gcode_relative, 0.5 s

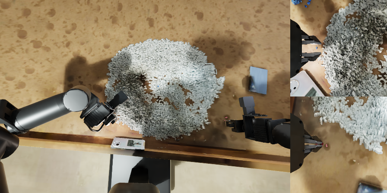R 269 -465 20, 10 1 -99, 10 -100 0, 6. L 288 144 23, 2 -2 -100, -71 -70 0, 30. Camera 252 -27 762, 19 0 -98, 3 -100 1

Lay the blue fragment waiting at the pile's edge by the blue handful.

T1 G91 G1 X-0.3 Y0.3 Z-0.4 A0.0 B0.0 C0.0 S0.0
T2 G91 G1 X-1.3 Y7.2 Z-7.5 A0.5 B0.0 C0.0 S20.5
